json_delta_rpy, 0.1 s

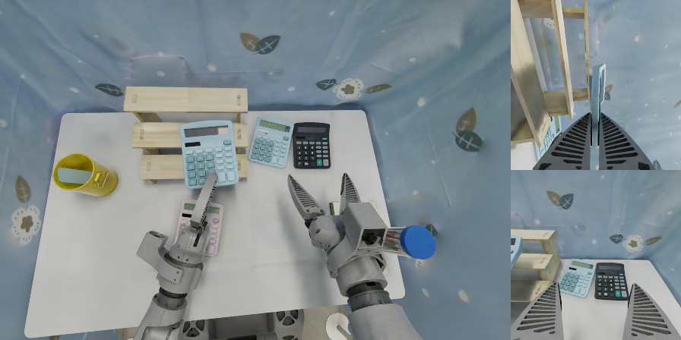R 499 -192 187, 84 -3 -54, -3 -100 0, 119. L 514 50 170, 92 -36 14, -15 -1 99, 11. Camera 393 -4 663, 27 -9 -96, -7 -99 8

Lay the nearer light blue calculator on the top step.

{"right": {"position": {"x": 2.5, "y": -3.1, "z": -4.5}, "grip": 1.00}, "left": {"position": {"x": 3.9, "y": 4.2, "z": 2.4}, "rotation": {"roll": 0.1, "pitch": -0.1, "yaw": 0.0}, "grip": 0.00}}
